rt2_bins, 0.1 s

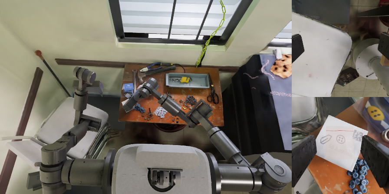R 449 190 103, 16 37 -91, 82 -56 -9, 55. L 482 424 149, 2 0 -100, 1 -100 0, 94. Camera 14 54 1251, 39 1 -92, 4 -100 0

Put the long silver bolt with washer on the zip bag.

0 128 127 132 128 128 128 108 128 128 128 128 128 128 0
